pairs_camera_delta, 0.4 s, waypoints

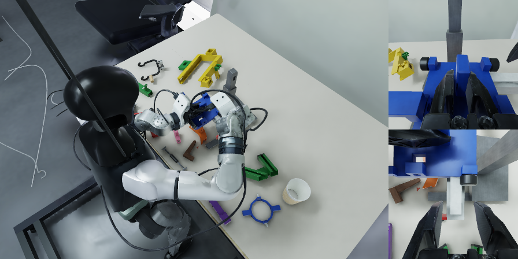R 100 -25 802, -15 3 99, 83 -54 14, 36. L 33 -80 832, 83 -41 38, 55 71 -43, 12. Camera 824, 0 -52 -85

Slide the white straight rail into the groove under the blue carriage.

R: position x=+2 y=-7 z=-21 rotation rx=+0.5 ry=-0.4 rz=+0.6 grip=+1 | L: position x=+0 y=+0 z=+0 rotation rx=+0.0 ry=-0.1 rz=+0.0 grip=-12
